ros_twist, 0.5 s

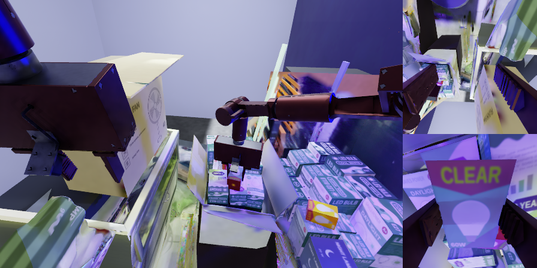R 689 -134 271, 6 -4 -100, 36 93 -1, 47. L 355 161 589, 26 -2 -97, 7 100 0, 68. Base. Camera 135 -1 781, 86 0 -51, 0 -100 0

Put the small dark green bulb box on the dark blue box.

right_twist: {linear: {x: -0.048, y: -0.001, z: 0.088}, angular: {x: 0.00, y: 0.00, z: 0.00}}
right_gripper: {position: 0.045}
left_twist: {linear: {x: 0.000, y: 0.000, z: 0.000}, angular: {x: 0.00, y: 0.00, z: 0.00}}
left_gripper: {position: 0.068}
cmd_vel: {linear: {x: 0.000, y: 0.000}, angular: {z: 0.002}}
